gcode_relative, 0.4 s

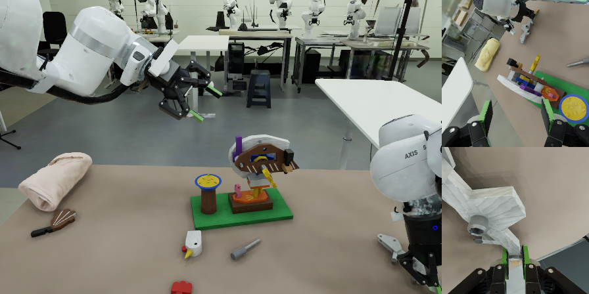R 298 -412 24, -42 -28 -86, -8 -94 35, 21. L 582 56 294, -16 -83 -53, -59 51 -63, 70. Camera -112 2 541, 89 4 -45, 4 -100 0

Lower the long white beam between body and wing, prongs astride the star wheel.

T1 G91 G1 X0.2 Y0.2 Z37.6 A0.0 B0.0 C0.0 S0.1
T2 G91 G1 X0.0 Y0.0 Z0.0 A0.0 B0.0 C0.0 S70.1
